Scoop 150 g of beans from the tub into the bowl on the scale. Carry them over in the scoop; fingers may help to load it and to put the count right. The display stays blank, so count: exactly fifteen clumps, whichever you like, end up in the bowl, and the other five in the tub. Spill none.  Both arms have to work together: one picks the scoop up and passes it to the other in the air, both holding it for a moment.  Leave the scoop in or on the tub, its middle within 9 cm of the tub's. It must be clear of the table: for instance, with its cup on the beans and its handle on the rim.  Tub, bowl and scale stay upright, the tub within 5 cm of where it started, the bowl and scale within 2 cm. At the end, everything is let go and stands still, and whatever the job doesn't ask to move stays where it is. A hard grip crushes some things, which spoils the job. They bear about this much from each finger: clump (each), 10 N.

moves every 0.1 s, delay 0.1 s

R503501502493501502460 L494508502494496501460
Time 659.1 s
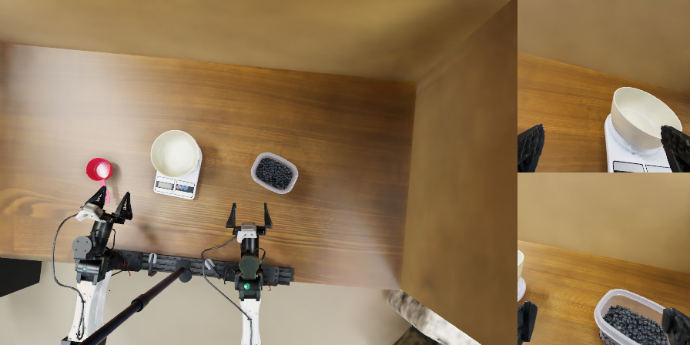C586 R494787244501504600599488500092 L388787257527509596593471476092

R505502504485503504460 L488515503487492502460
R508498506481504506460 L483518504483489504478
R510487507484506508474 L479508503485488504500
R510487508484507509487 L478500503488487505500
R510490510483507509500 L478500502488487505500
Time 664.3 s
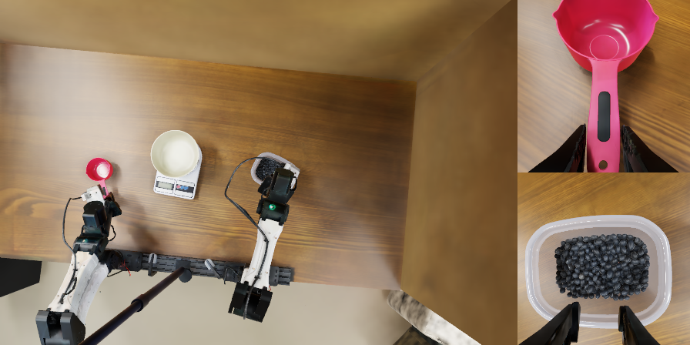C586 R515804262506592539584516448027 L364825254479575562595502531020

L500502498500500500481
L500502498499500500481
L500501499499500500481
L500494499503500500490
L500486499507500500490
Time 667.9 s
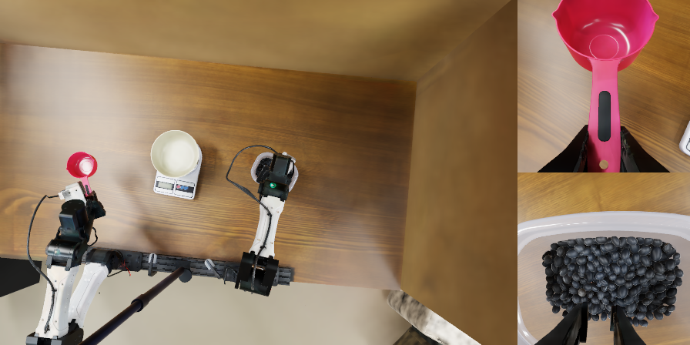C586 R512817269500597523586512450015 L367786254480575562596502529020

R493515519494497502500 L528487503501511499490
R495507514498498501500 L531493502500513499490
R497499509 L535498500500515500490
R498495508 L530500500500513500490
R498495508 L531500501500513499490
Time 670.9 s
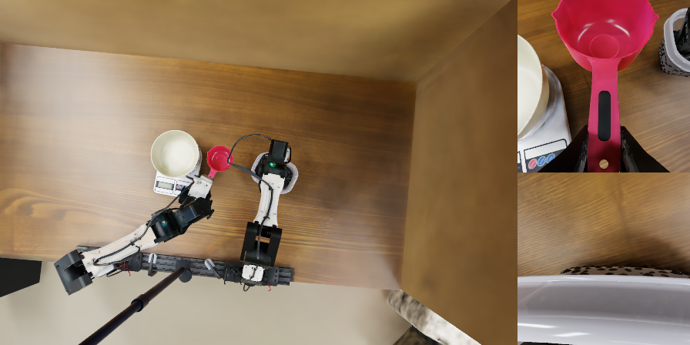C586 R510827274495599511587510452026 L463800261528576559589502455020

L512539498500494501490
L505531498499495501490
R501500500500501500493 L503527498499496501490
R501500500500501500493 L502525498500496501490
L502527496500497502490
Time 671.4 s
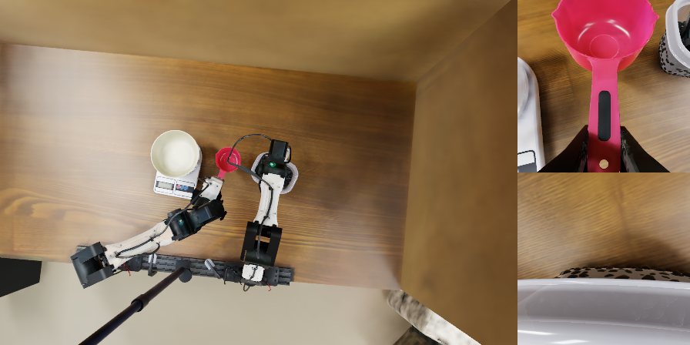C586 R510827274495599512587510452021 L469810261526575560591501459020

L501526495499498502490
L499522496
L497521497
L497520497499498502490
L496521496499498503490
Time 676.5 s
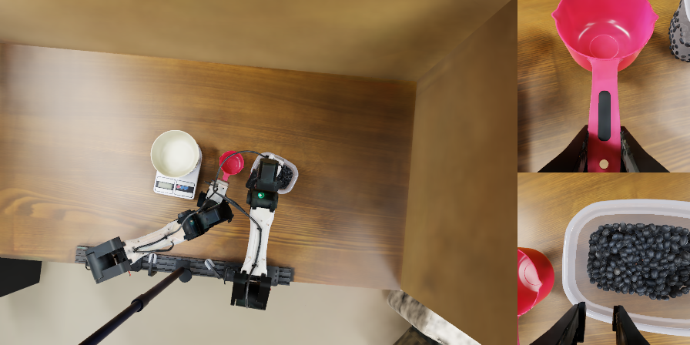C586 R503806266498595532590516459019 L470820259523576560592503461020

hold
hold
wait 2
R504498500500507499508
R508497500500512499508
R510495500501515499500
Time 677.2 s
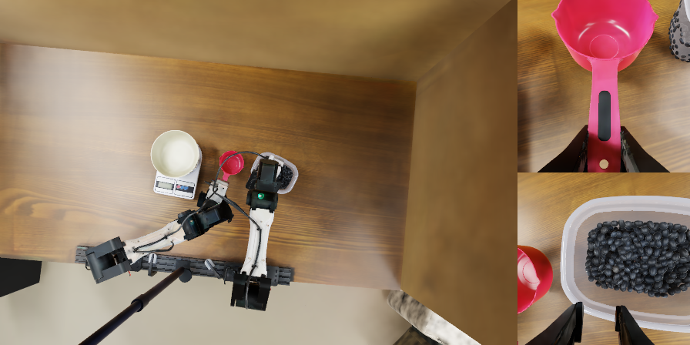C586 R504806265500595532589515457026 L470820259523576560592503461020

R508495501501513499500
R509495501501513499500
R509495502501514499500
R510493503501516499500
R510492503501516499500
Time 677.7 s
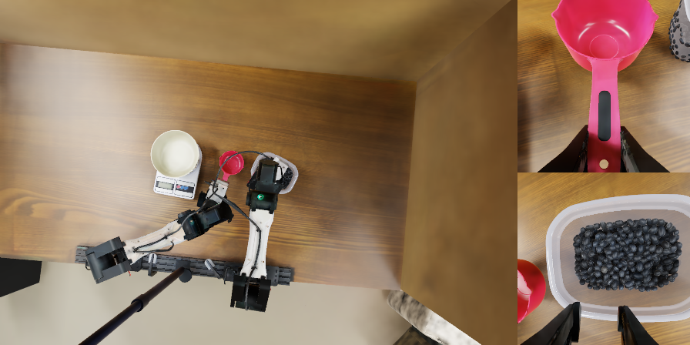C586 R506805264506595530582512444026 L470820259523576560592503461020

R508491506502512499500
R506491508503508500500
R504491510504505500500
R503491510504504500500
R503491509504504500500
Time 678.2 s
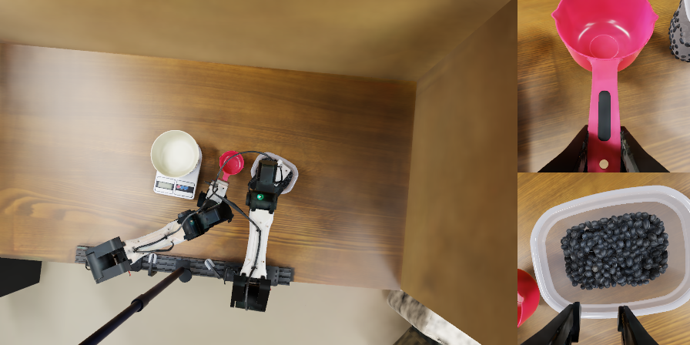C586 R507806264509595528578511438026 L470820259523576560592503461020

R503491509503503500500
R503492508503502500500
R502495506
R501500502
hold
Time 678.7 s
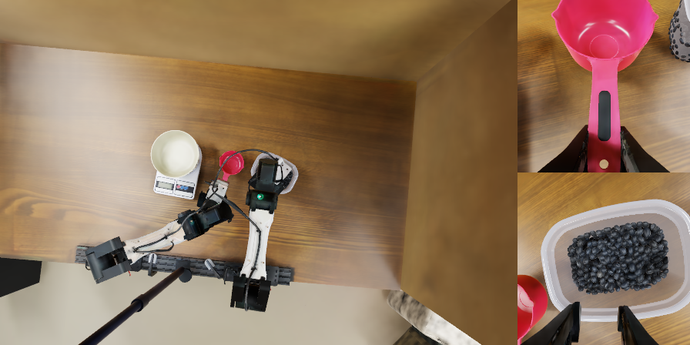C586 R508803266510595531576513437026 L470820259523576560592503461020

hold
hold
hold
hold
hold
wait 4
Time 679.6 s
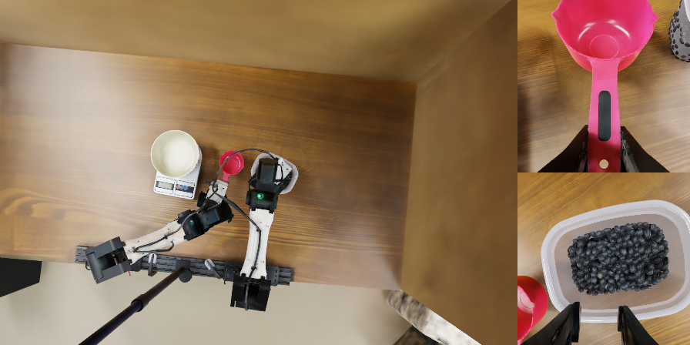C586 R508803266510595531576513436026 L470820259523576560592503461020

hold
R507512503495496499489
R514524505489492498489
R519534506484488498494
R521536503483486498500
R514522501489488498500
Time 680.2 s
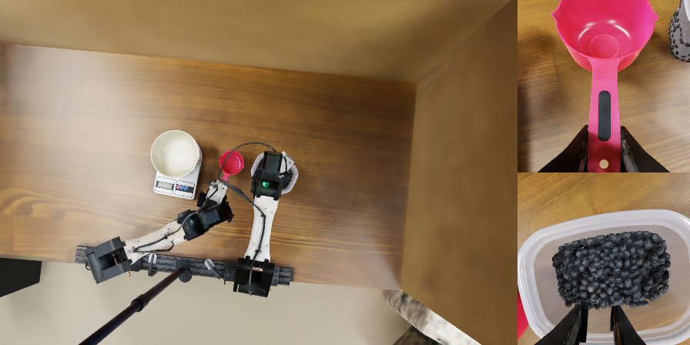C586 R513813269509598518581504441015 L470820259523576560592503461020

R511519500490489499500
R510517500491491499500
R512521500490492499500
R508516496492494500500
R505507496496496500500
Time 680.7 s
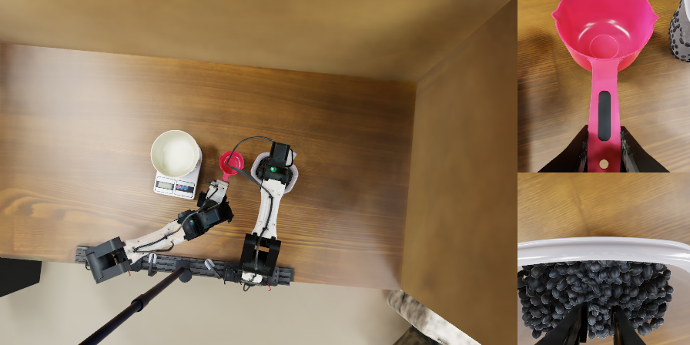C586 R516821270508599508586497450015 L470820259523576560592503461020

R503500496498498500500
R502499496
R502500495
R502501495
R502500496
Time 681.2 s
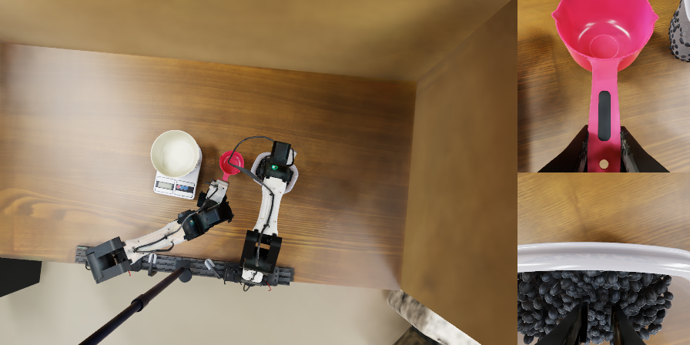C586 R517821270508599507587496451015 L470820259523576560592503461020

R501505497497500500500
R501510498497500501500
R501510500
R500510500497500501500
R500509501
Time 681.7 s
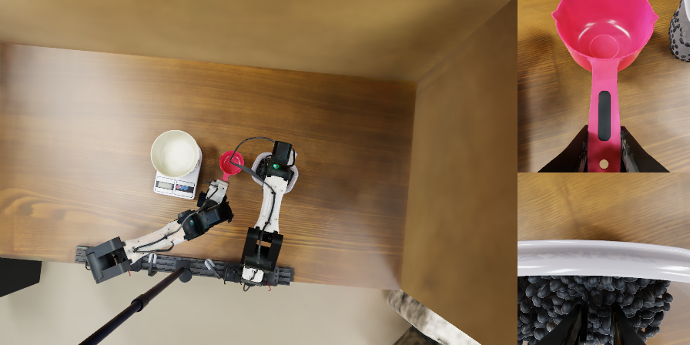C586 R518823269508600504587495451015 L470820259523576560592503461020

R500510501498500501500
R500509500
R500509500
R500510500498500501500
R500510500497500501511
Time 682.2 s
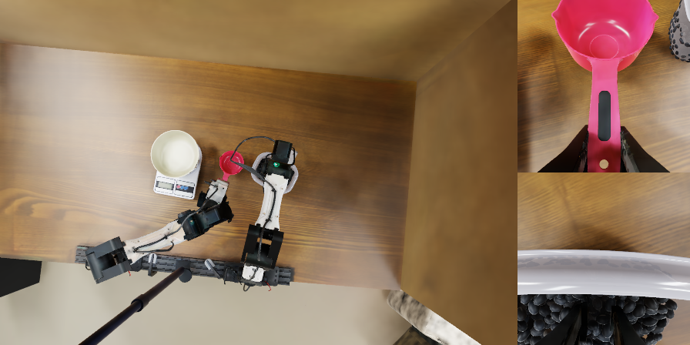C586 R518824269507600503587495451015 L470820259523576560592503461020

R500511499497501501511
R499512497497501501506
R499513495496501501500
R498513495496500501500
R498512495496500501500
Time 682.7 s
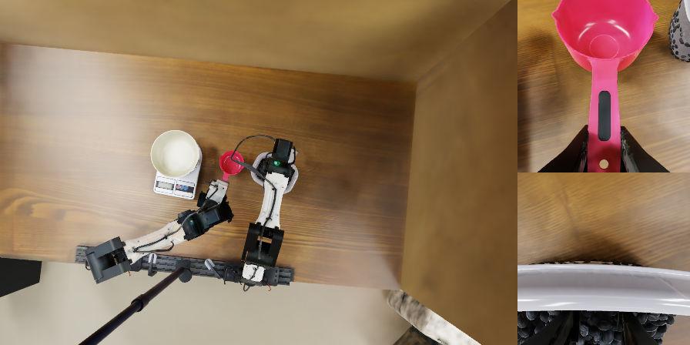C586 R518824270507600503587495451026 L470820259523576560592503461020

R498512495497500501500
R498512495497501501500
R498512495497501501494
R498512495497500501494
R499512495497500501500
R499512494496500500500
R499512494496501500500
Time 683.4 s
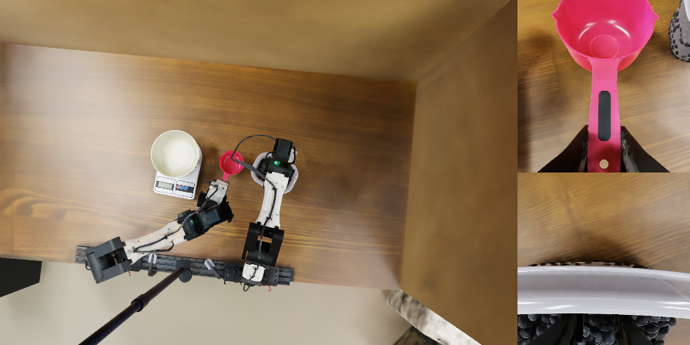C586 R518825271507600503587495452021 L470820259523576560592503461020

R499511494496501500500
R499511494497500500500
R499511494497500500500
R499512494496500500500
R499512494496500500500
R499511494497500500500
R499511494497500500500
R499512494496500500500
R499511494497500500500
R499511494497500500500
R499512494496500500500
R499512494496500501500
R499511494497500500500
R499511494497500500500
R498503494499500500494
R498494494501500499494
R502492492501501499500
R505491490502502498500
R506496490500502498500
R505500492
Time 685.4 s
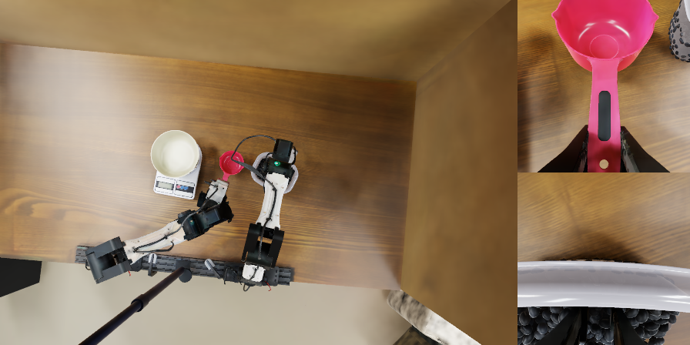C586 R518824270507600503587496451015 L470820259523576560592503461020

R503503494499501499500
R502506494498501500500
R502506494
R501507495
R501509495497501500500
R501509495497501500511
R501510495497501500511
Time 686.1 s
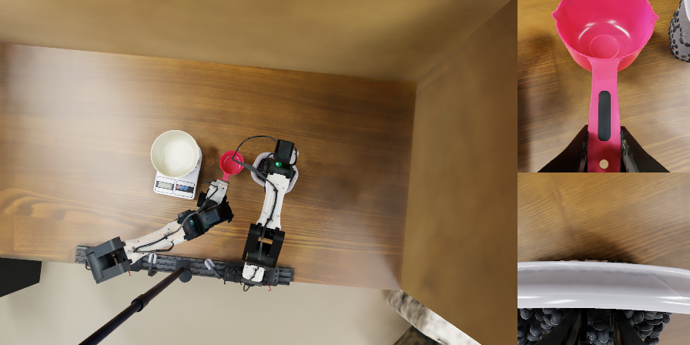C586 R519824270507600503587495450020 L470820259523576560592503461020

R500511495497501501506
R499512495496501502500
R499511495496501502500
R499511496497501501500
R499512495497501501500
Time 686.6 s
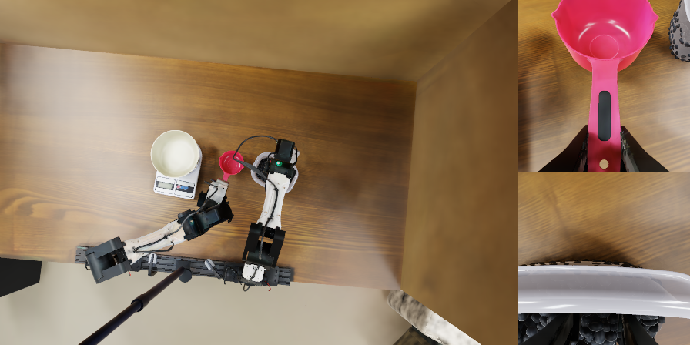C586 R520824270508600502587494450026 L470820259523576560592503461020

R498511495497501501500
R498511495497501501494
R498512495497501501494
R499511495497501501500
R499511495497501501500
R499511495497501501500
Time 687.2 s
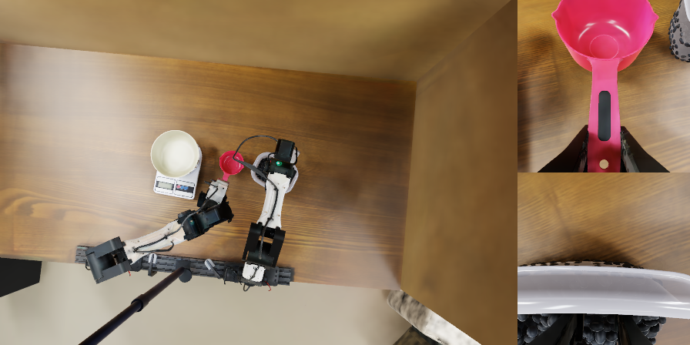C586 R519824270507600502587495450020 L470820259523576560592503461020

R499511495497501501500
R499511495497501501500
R499511495497501501500
R499511495497501501500
R499511495497501501500
R499511495497501501500
R499511495497501501500
R499511495497501501500
R499511495
R499511495497501501500
R499511495497501501500
R499511495
R499511495
R499511495497501501500
R495503496500499500494
R492494498502498500494
R488494499502497500500
R486493500503497501500
R487497500502497501500
R488500500501498501500
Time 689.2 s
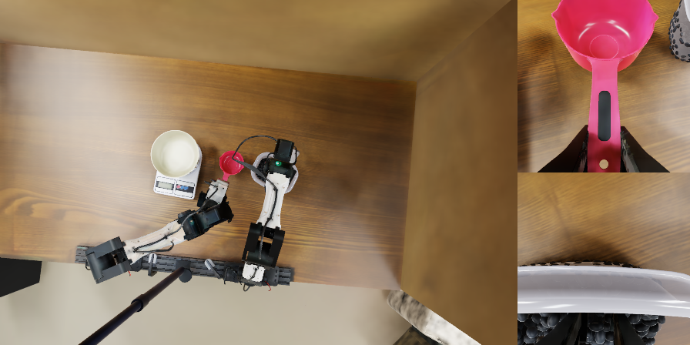C586 R519824270509600502587494451015 L470820259523576560592503461020

R490503499500498502500
R491506499499499502500
R491506499
R491508499498499502500
R491509499498499502500
R491509499498499502512
R491510499498499502512
R491511499498499503506
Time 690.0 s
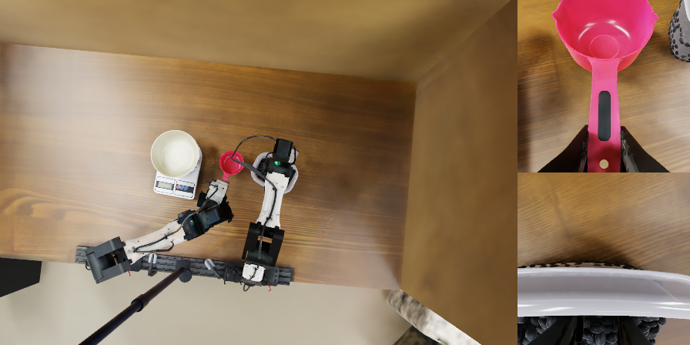C586 R520825270511599502587491451026 L470820259523576560592503461020

R489512500498499504500
R489512499498499504500
R488512499498499504500
R488512499498499504500
R488512499498499505500
R488512499498499505493
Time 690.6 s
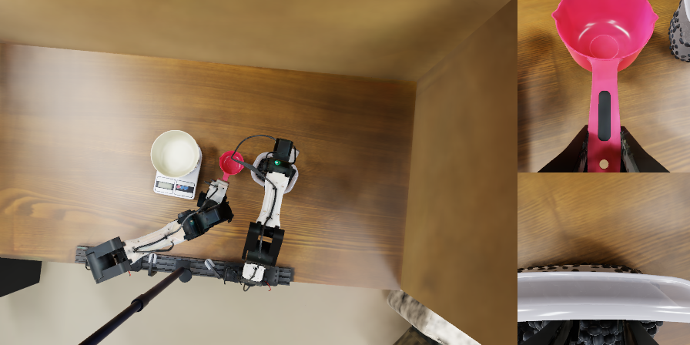C586 R520825270511599502587491451026 L470820259523576560592503461020

R488512499498499505493
R488511499498499504500
R490503501500499503500
R491502501500499503500
R493502500
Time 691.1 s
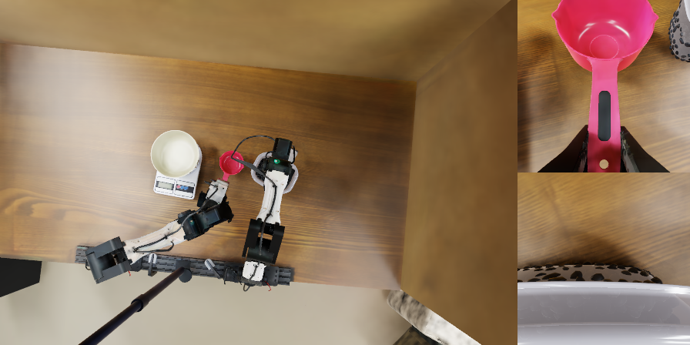C586 R518827270509600499587492452020 L470820259523576560592503461020

R495501500
R497501499
R498501499
R498501499
R498501499
R498501499
R498501499
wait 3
R499500499500500500506
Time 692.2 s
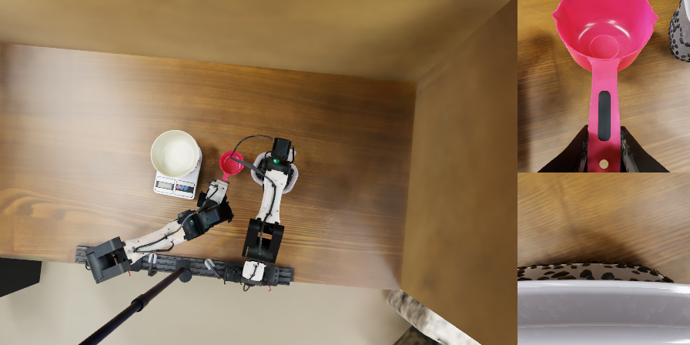C586 R517827270508600499587493452020 L470820259523576560592503461020

R499500499500500500506
R499499500501500500496
R500499500500500500494
R501498500
R502497500
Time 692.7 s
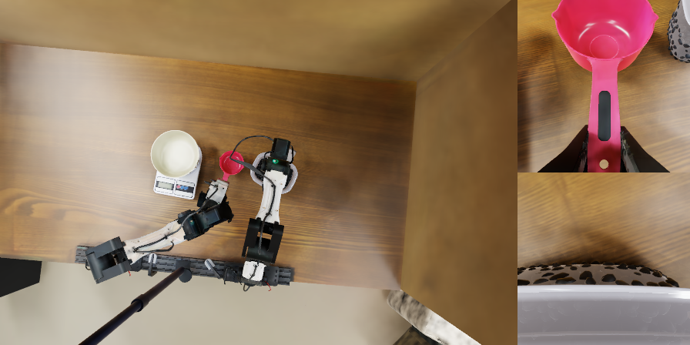C586 R517828270507600500588494452020 L470820259523576560592503461020

R502497501
R502497501
R502493503502500499500
R502489504504500499500
R501479505506499498500
R500468504509499498500
R499454503513499497500
R498443501517499496500
R493445495516497495500
R488453489513495495500
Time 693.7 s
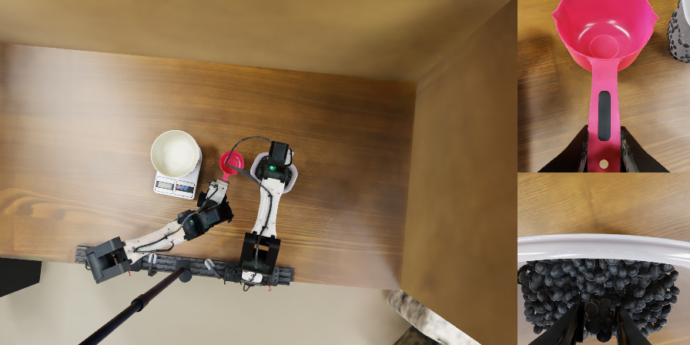C586 R513815270507599513589500454020 L470820259523576560592503461020

R488468489509495495500
R491479491506496496500
R496486493504498496500
R499488494503498496500
R500487496504499496500
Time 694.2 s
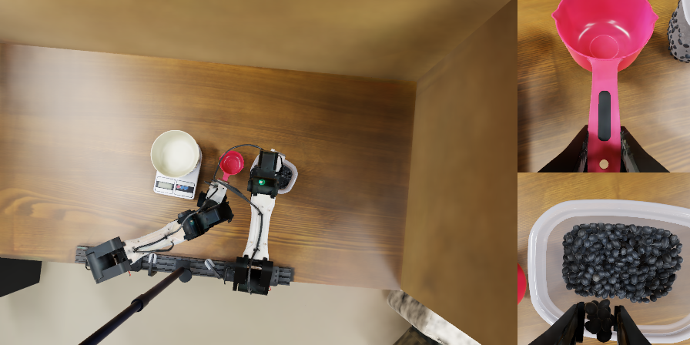C586 R507810266506598519592502460020 L470820259523576560592503461020

R501486496504499496500
R501486495504499496500
R501486496504499496500
R503487497504500496500
R506488498504500496500
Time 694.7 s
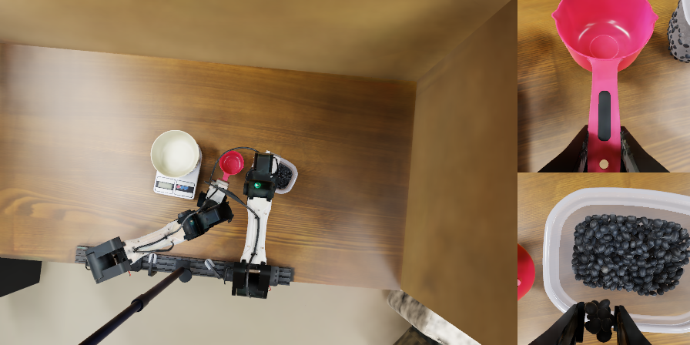C586 R504808265506598520593502463020 L470820259523576560592503461020

R508489498503501496500
R508489498503501496500
R508489499503501496500
R508489499503501496500
R508491499503501496500
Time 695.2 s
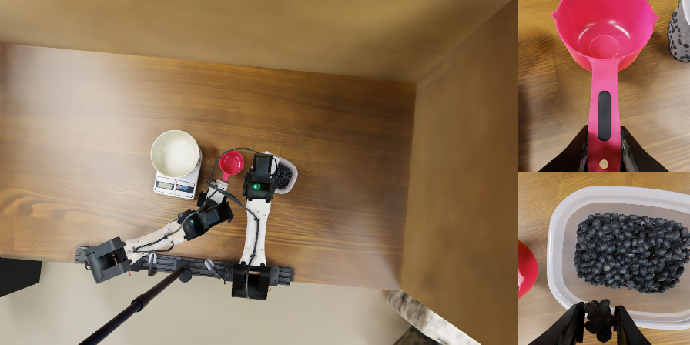C586 R504807265506597522593502463020 L470820259523576560592503461020

R507495499502501497500
R505498499
R503500500
hold
hold
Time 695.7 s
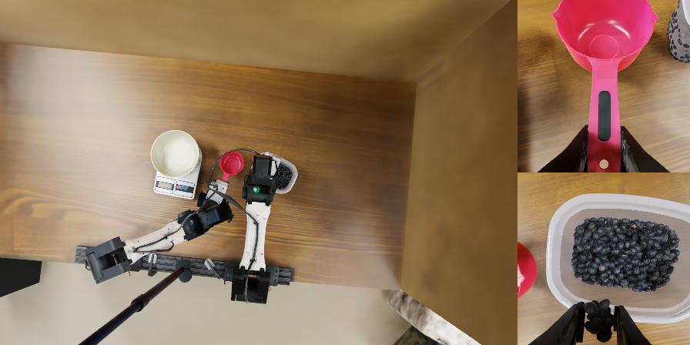C586 R505806264509597523593500462020 L470820259523576560592503461020

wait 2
R487500507500499501500 L503502499
R473500514501498503500 L505505498
R463500520501498504500 L507507498
R470500520501499504500 L507507498
R469500522502501505500 L508507498
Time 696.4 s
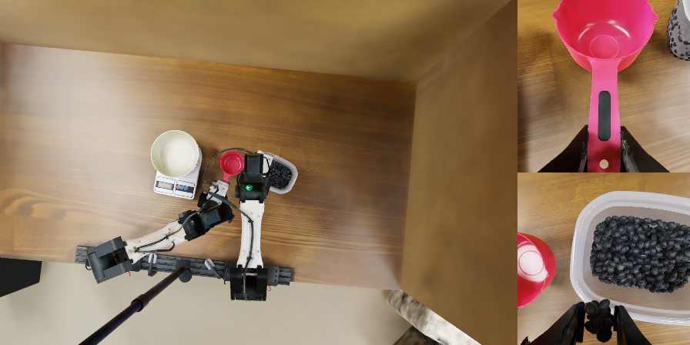C586 R497806267507597523594501467020 L471822258523577560592504460020

R465499524502501505500 L509506499
R457499527502500506500 L511506499
R467499522502500506500 L509504500
R473511519498501505500 L508503501502499498490
R474522519495502504500 L507504502
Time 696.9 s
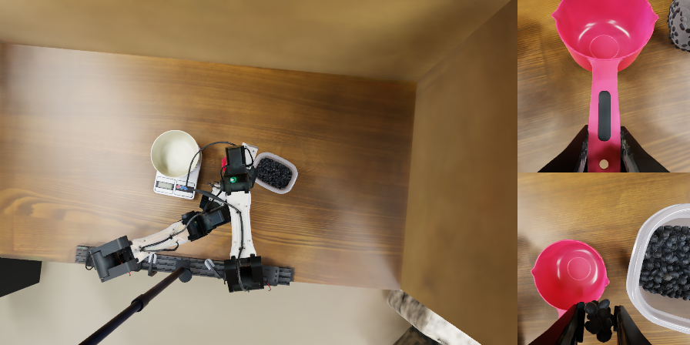C586 R486807273503597524595504469020 L472824257523577560592503460020

R477524517494502504500 L505505501
R485530511492502503500 L503505500
R493533510491503502500 L502503500
R494526509493502502500 L502503500
R494517506496502502507 L502503500
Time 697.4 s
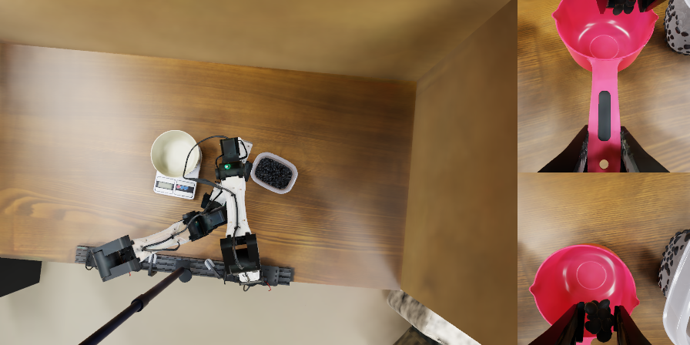C586 R482819275503599511595500469020 L473825258524576560592503460020

R494505507499502502507 L502503500
R493486508505502503500 L502503500
R492471509509501504500 L502502500
R492463508511501504500 L502502500
R503459503512502502500
